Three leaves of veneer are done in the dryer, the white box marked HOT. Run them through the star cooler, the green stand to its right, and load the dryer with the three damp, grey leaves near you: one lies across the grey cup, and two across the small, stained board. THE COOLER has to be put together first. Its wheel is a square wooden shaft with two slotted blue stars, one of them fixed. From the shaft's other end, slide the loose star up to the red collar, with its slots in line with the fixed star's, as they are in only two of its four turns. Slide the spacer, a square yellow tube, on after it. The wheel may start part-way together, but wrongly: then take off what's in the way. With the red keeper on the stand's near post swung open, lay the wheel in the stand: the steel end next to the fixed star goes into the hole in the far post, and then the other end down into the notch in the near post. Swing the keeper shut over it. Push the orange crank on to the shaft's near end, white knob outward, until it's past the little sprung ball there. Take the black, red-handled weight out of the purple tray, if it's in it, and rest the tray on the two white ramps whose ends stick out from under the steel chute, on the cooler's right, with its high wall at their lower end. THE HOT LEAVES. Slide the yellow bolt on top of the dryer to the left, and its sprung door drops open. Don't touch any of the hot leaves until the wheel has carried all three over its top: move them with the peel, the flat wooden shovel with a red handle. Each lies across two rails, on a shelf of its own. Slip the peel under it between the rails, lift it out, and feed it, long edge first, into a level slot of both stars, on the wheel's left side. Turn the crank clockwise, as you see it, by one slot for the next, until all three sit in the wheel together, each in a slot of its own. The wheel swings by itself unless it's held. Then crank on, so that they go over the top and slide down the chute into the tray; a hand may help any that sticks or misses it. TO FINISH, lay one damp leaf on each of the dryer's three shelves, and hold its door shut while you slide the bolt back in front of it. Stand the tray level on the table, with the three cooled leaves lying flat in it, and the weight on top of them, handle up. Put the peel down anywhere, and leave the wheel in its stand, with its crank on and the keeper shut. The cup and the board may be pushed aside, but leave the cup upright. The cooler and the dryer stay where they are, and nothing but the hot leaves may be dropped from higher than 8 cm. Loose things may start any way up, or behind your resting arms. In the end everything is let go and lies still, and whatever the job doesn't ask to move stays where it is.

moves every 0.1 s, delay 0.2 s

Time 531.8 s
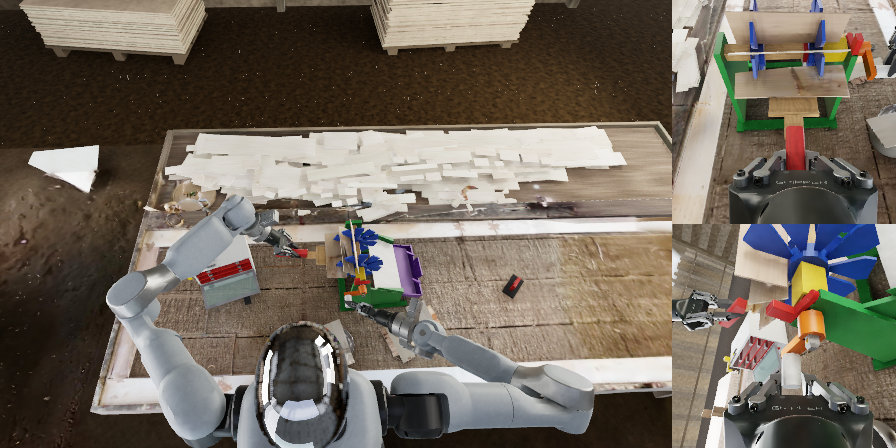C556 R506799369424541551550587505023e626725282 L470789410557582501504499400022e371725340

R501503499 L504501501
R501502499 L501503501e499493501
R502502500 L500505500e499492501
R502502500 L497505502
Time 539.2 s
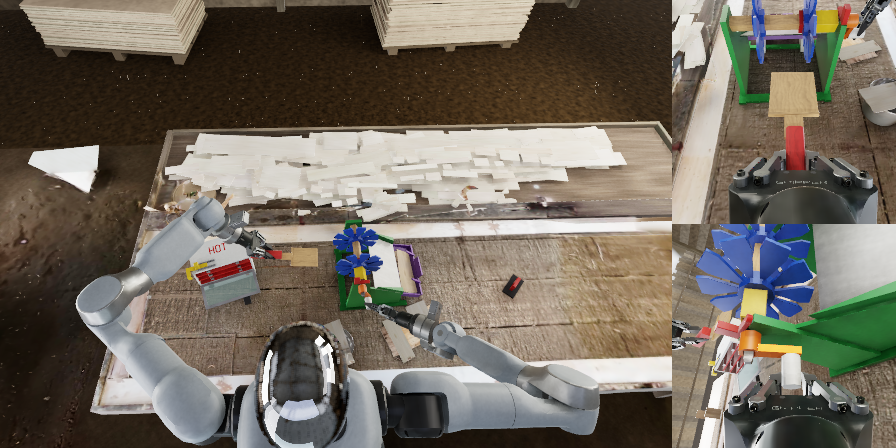C556 R524809372424541551550586505023e626720282 L447789408557582502504499400022e362713331

R492503496
R492503496
R492503496e499509496
R494503496e499507496
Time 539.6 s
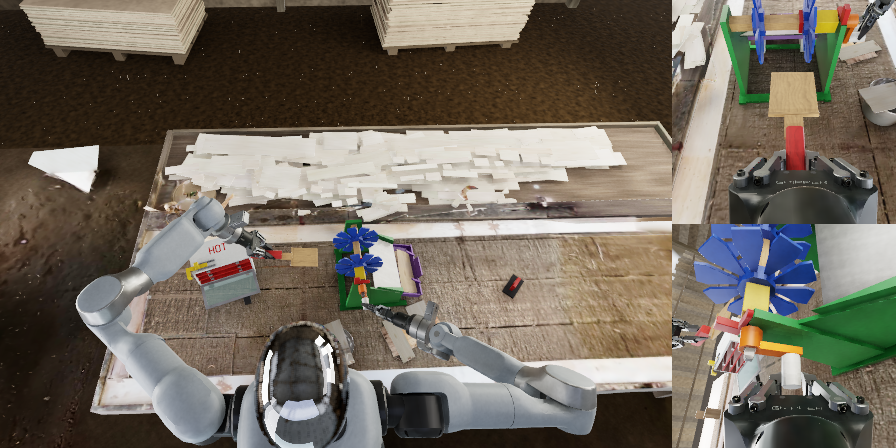C556 R522810372425541551550586505023e626723282 L447789408557582502504499400022e362713331

R497502496
R498503496
R498503496
R498502496
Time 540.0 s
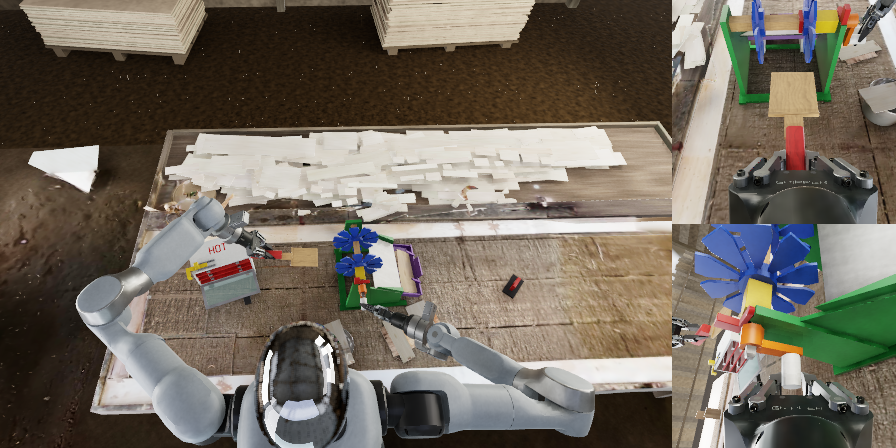C556 R520810371425541551550586505023e626724281 L447789408557582502504499400022e362713331

R498502496
R498503496
R498503496
R498502496
R498502496
R498503496
R498503496
R498502496
R498502496
R498503496499500500534
R498503496499500500534
R498503495499499500529
R497504493498499500511
R497504493
R497504493
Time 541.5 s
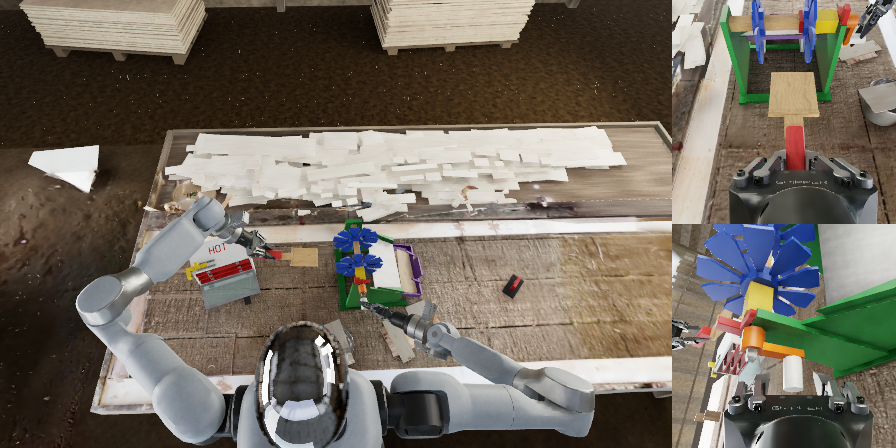C556 R521809372425541552551586506054e626725281 L447789408557582502504499400022e362713331

R498504494
R498504494
R505500482
R512497469499498499500
R515498460498498498500
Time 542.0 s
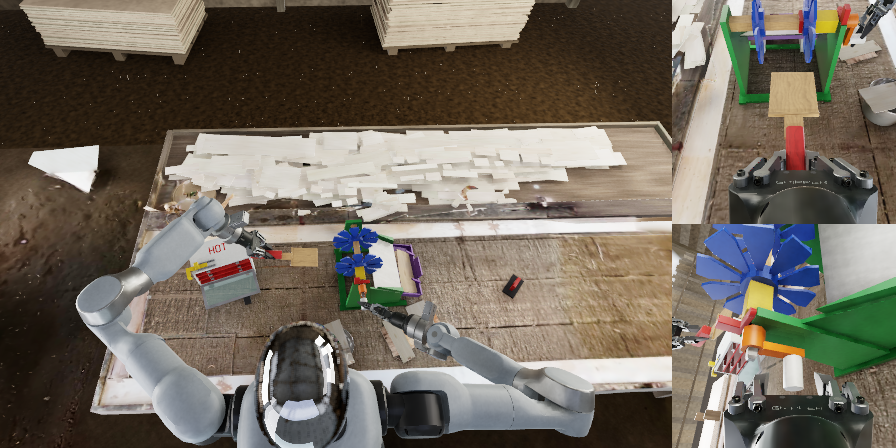C556 R521809371425540552550586506055e626723281 L447789408557582502504499400022e362713331

R509500471498498499500
R494504480498494492500
R483505485500491486500
R475499489502489485508
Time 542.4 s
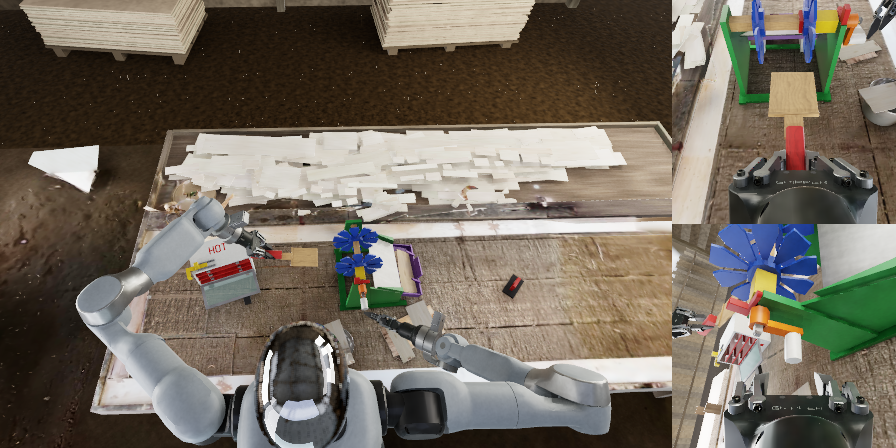C556 R525808361425543550553584507055e627712281 L447789408557582502504499400022e362713331

R474500491502488485508
R472499493502488485509
R472499493502489485505
R471499493502489485506
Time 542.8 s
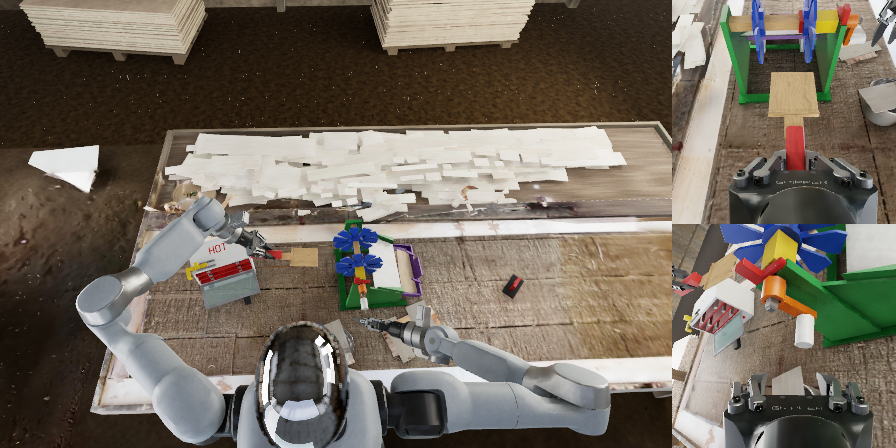C556 R518810358431560541570569517062e627714281 L447789408557582502504499400022e362713331

R471500493502488485500
R470499494503488485506
R471499494503488485500
R470499493502488485507
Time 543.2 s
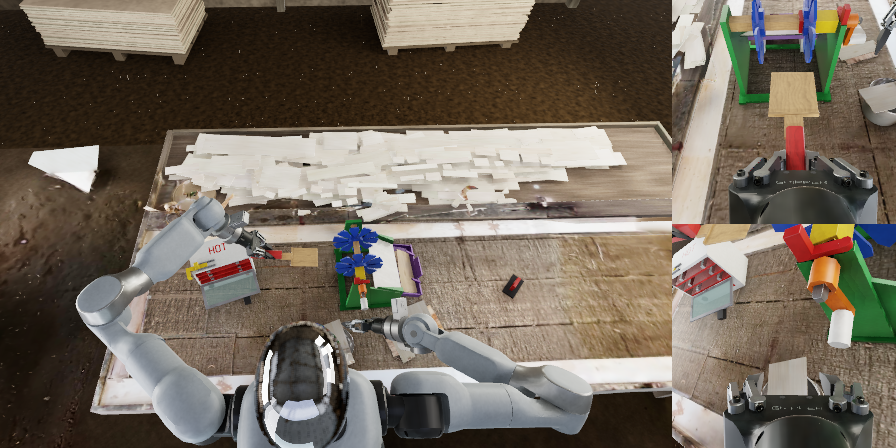C556 R509812356442575533581550530069e624730284 L447789408557582502504499400022e362713331

R470500493502488485505
R470500493503488485508e475520566
R472501493503487484505
R475503493503488483509
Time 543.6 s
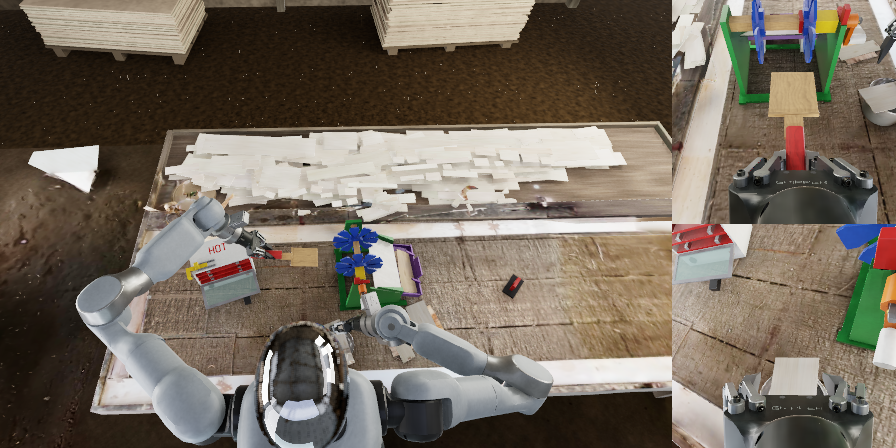C556 R500813355456586527585530543076e615750298 L447789408557582502504499400022e362713331

R475505494503489482507
R479507494502493482510
R481509495503496482507e445475579
R496510497503504491508e475464553
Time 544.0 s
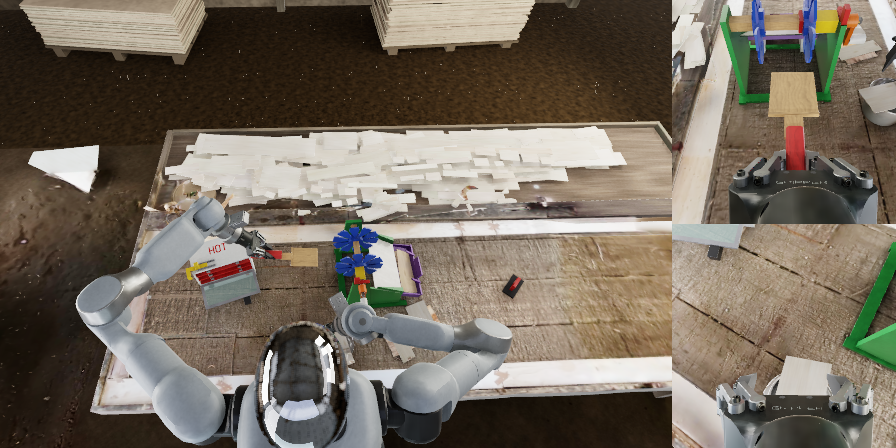C556 R492814353476593526584506555085e601754324 L447789408557582502504499400022e362713331

R515508505504509497505
R519510499501511500500
R510507496500505500500e505487503
R508505496500503500500e505481507
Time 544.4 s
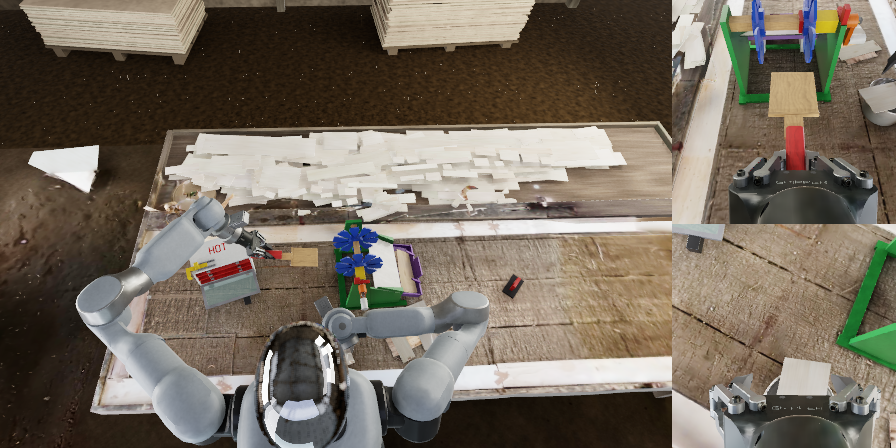C556 R491817354487594531588496547094e591748340 L447789408557582502504499400022e362713331

R511503501501505500500
R510505499501505501500
R508505497500504501500e506487502
R508505495499503501500e504483505
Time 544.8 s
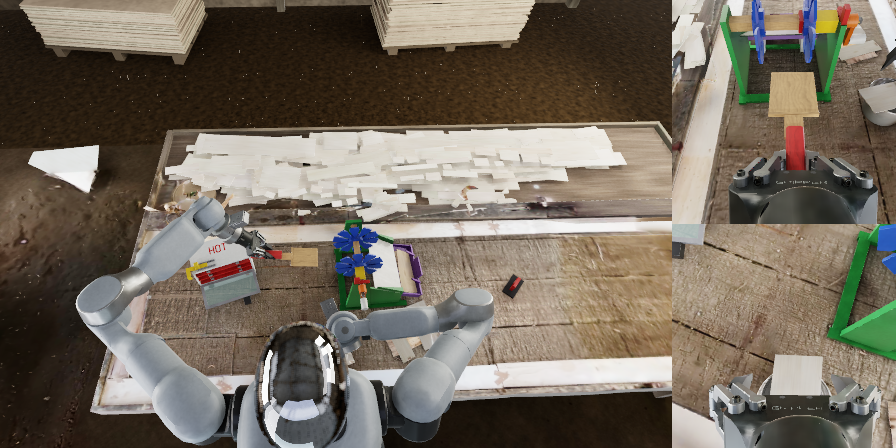C556 R494818354488594533592497539094e593744340 L447789408557582502504499400022e362713331

R508503500501503500500
R508504499501503500500
R506504497500502500500e502490503
R505504496e501489504
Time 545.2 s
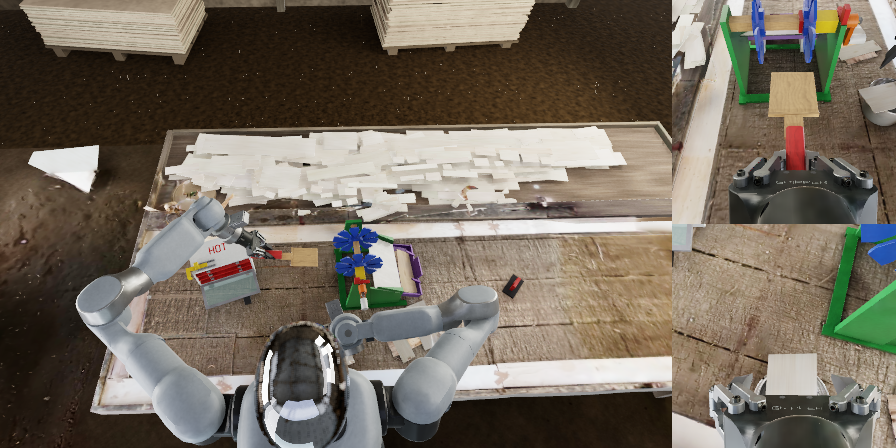C556 R496819354488593535594499534094e595740341 L447789408557582502504499400022e362713331

R503502498
R501502497
R501501497
R501501497
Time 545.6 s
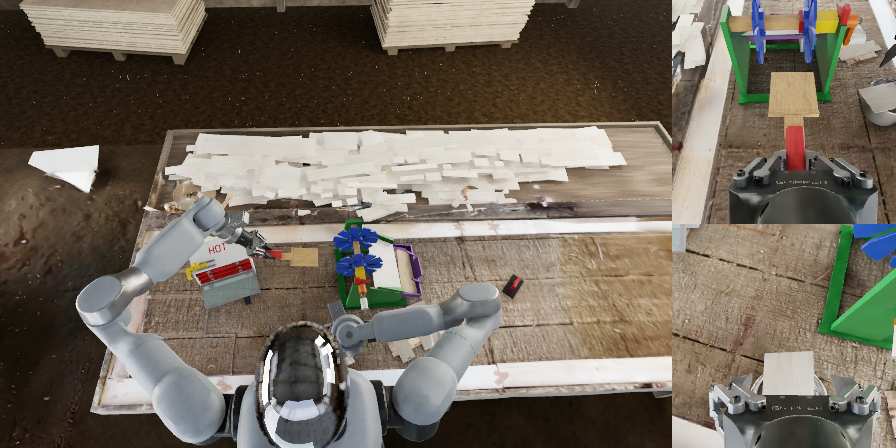C556 R498820354489593535595500532094e596737341 L447789408557582502504499400022e362713331

R501502497
R501502497
R501502497
R501502497
R501502497
R501502497
R501501498
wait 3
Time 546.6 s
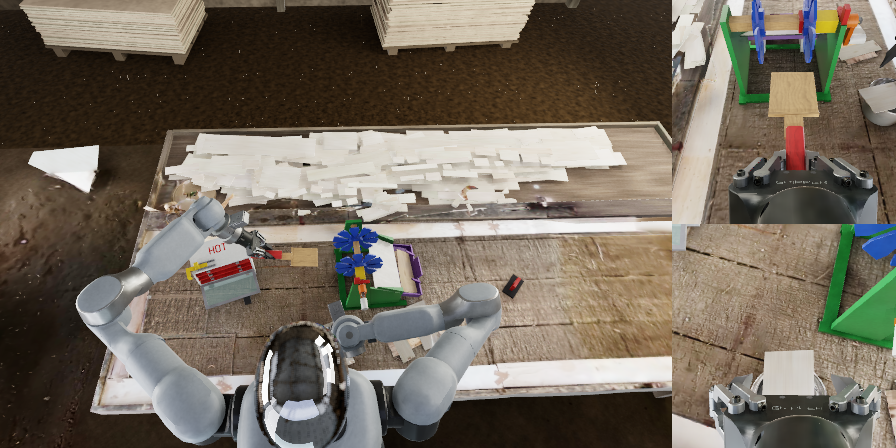C556 R498820353489593535595499532094e596738341 L447789408557582502504499400022e362713331

R499514503499500500500
R497528506498501500500
R498535509
R498532509498500499500e491506505
R500520506e493499507
R500513506
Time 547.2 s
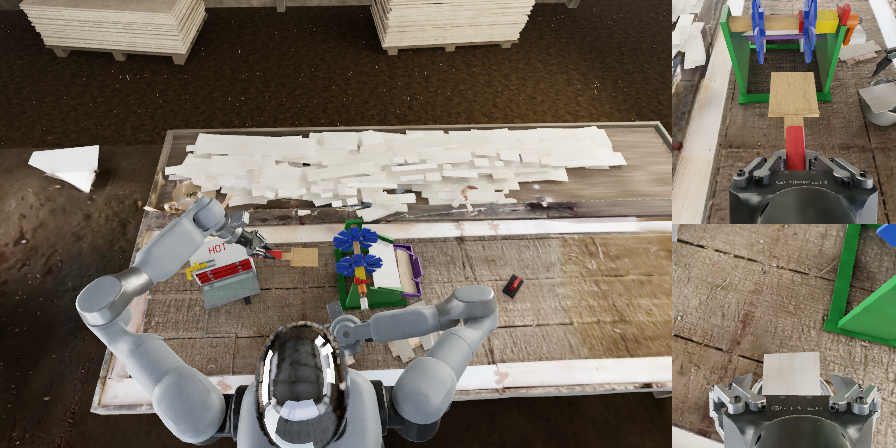C556 R496830355488594533595500532094e594740341 L447789408557582502504499400022e362713331

R498512506
R499509504500501500460
R500504502500501500460
R499501501500500500460
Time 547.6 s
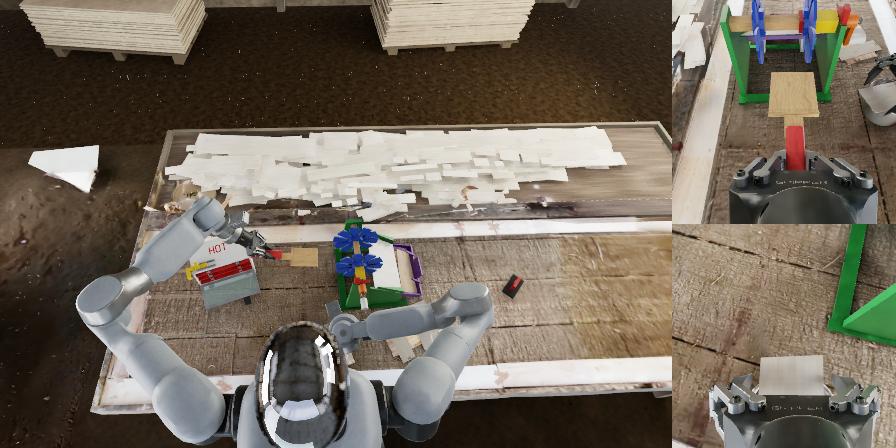C556 R496835357489594532595500532089e592741343 L447789408557582502504499400022e362713331

R499501501500500500460
R500501501500500500460
R500501501500500500460
R500492501
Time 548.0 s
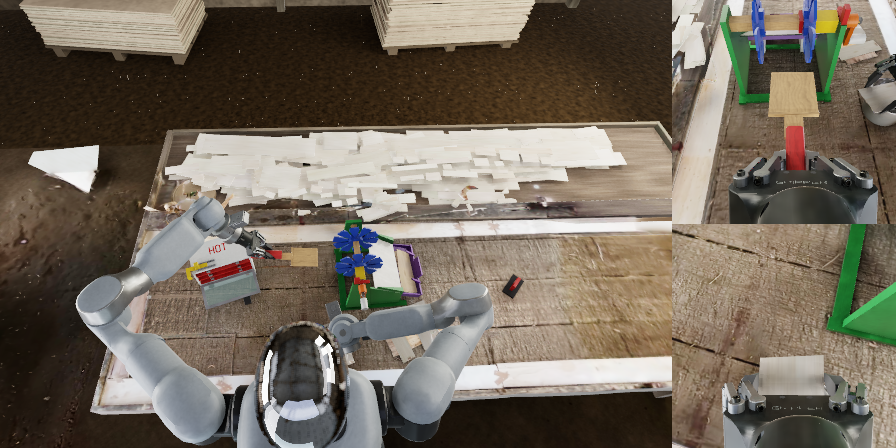C556 R496836358489594532595500532076e592741343 L447789408557582502504499400022e362713331

R500483501
R499476502
R499476502
R499485502e499488506
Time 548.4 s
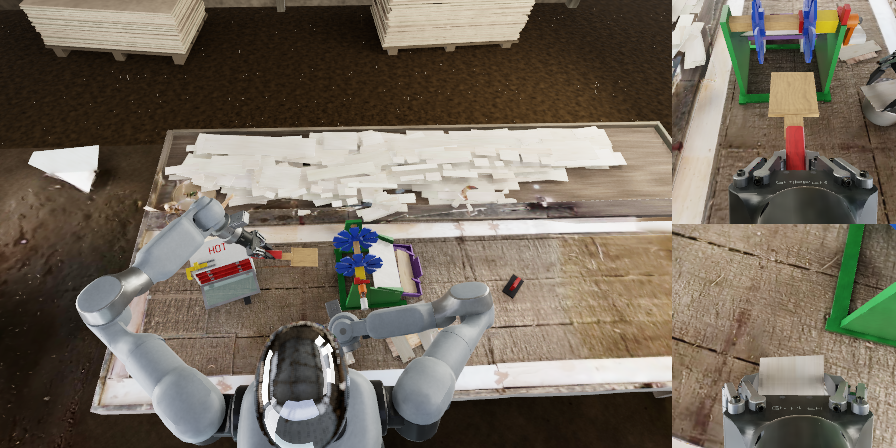C556 R496832357490594532595500532076e592739343 L447789408557582502504499400022e362713331

R499494502e498491505
hold
hold
hold
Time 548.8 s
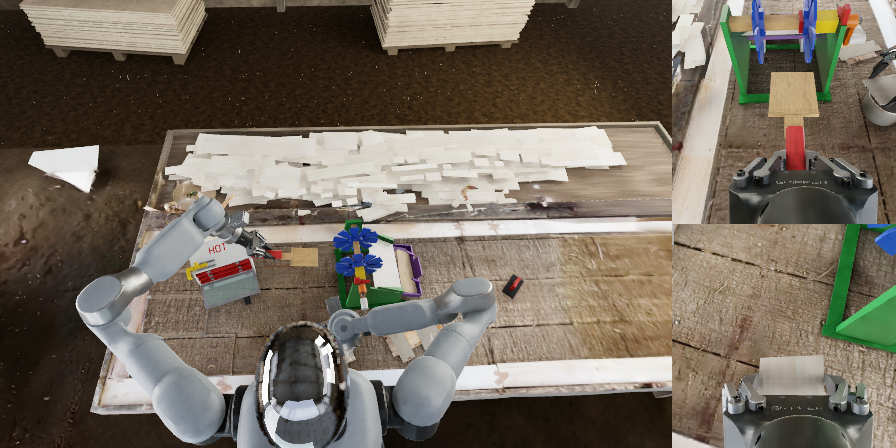C556 R496827358490594532595500532076e593736345 L447789408557582502504499400022e361713330

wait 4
L502508487501497499490
L504515475501494498490
L504520465499494498490
Re496490506 L507518465500494498490
Re496488508 L507517466500494498490
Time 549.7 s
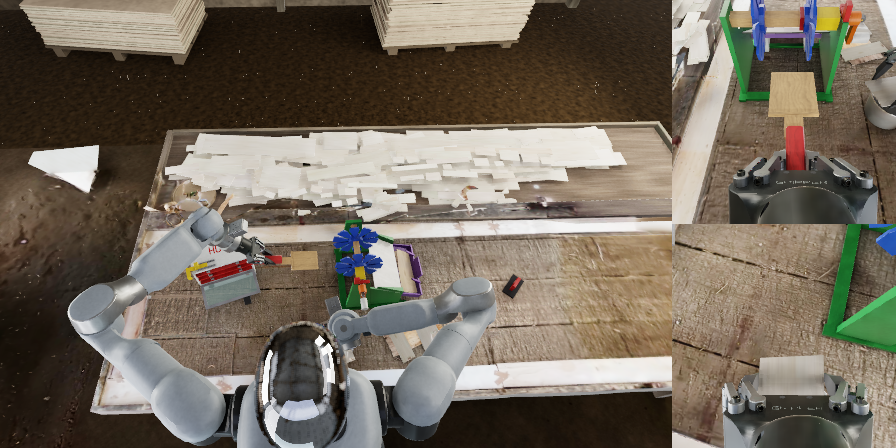C556 R496827358489594532595500532076e593735345 L447792403558581506510500401022e357715325

L506518465500495498490
R497486505 L506517467500494497490
R493473509 L505518466500493497490
R489465515502498500490 L506518466500494498490
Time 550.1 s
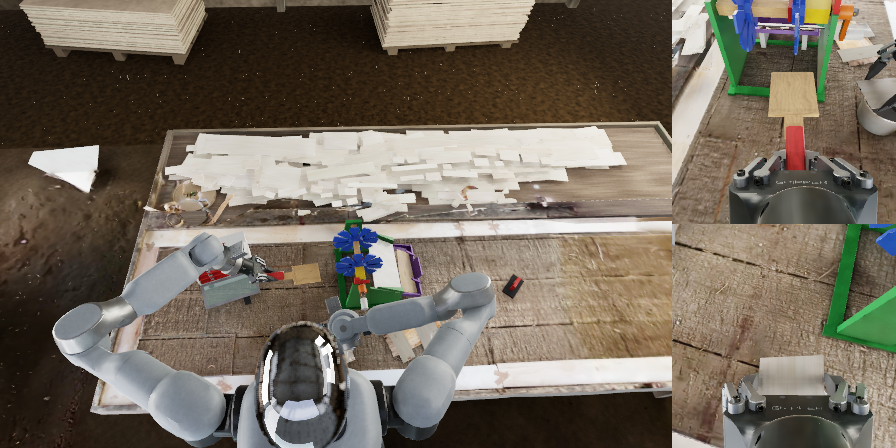C556 R496827358489594532595500532076e592733347 L449799392559580512518501402022e352717316

R485471520501497500490e489474514 L506518465500494498490
R481476524e484473516 L506519464500494498490
R482479529501498500490 L506519465499494498490
R480489529 L507518465499494497490
